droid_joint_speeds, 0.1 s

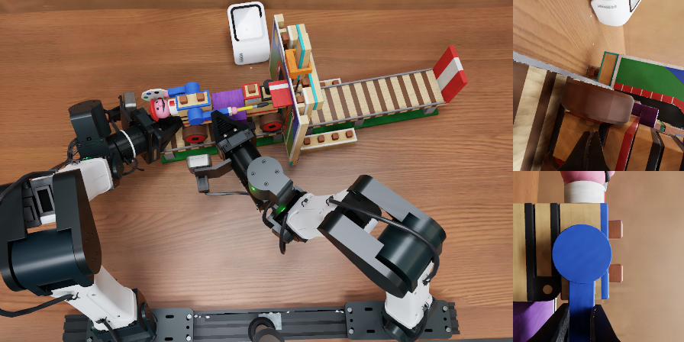R joints 49 114 43 69 18 -89, 373 89 174, 87 50 0, -1 1 100, 13. L joints 12 106 43 19 58 -58, 396 175 104, 54 -77 -34, 29 -21 93, 0. Camera 22 33 910, 31 -2 -95, -3 -100 1

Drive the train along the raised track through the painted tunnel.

[-0.05, -0.01, 0.01, 0.06, 0.16, 0.05, 0.94, 0.00, 0.01, 0.00, 0.02, 0.00, -0.01, 1.00]
